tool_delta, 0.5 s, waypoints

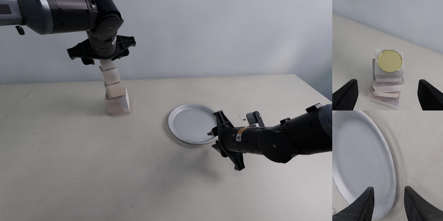R 145 401 284, -27 77 58, 33 63 -70, 34. L -185 197 440, -33 66 67, 89 -1 45, 69. Camera 443, -1 69 72, 100 2 0

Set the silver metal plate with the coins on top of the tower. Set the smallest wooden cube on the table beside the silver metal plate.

R499504532500499501485 L506501551501500500494
